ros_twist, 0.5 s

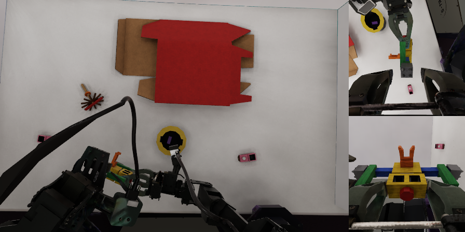R 182 111 166, 20 98 -1, -1 -1 -100, 59. L 199 157 276, 0 0 -100, -91 40 0, 53. Camera 298 -4 854, 7 -1 -100, -1 -100 1

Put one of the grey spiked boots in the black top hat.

right_twist: {linear: {x: 0.000, y: 0.000, z: 0.000}, angular: {x: 0.00, y: 0.00, z: 0.00}}
right_gripper: {position: 0.018}
left_twist: {linear: {x: 0.001, y: -0.001, z: -0.008}, angular: {x: 0.00, y: 0.00, z: 0.00}}
left_gripper: {position: 0.052}
